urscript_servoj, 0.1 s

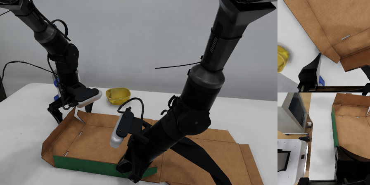R joints 42 125 -49 -61 -29 17, 214 47 39, 3 64 -77, 100 2 5, 2. L joints -8 128 -77 3 38 110, 401 258 30, 3 0 -100, -87 49 -3, 99. Camera -167 -73 435, 88 18 -45, 20 -98 0
servoj([0.7295, 2.1853, -0.8571, -1.0620, -0.4983, 0.2886]) # right
rq_move(249) # right
servoj([-0.1326, 2.2372, -1.3409, 0.0449, 0.6705, 1.9169]) # left
rq_move(1) # left

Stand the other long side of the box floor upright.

servoj([0.7288, 2.1992, -0.8502, -1.0711, -0.4732, 0.2922]) # right
rq_move(255) # right
servoj([-0.1534, 2.1861, -1.2589, 0.0408, 0.6682, 1.9073]) # left
rq_move(0) # left
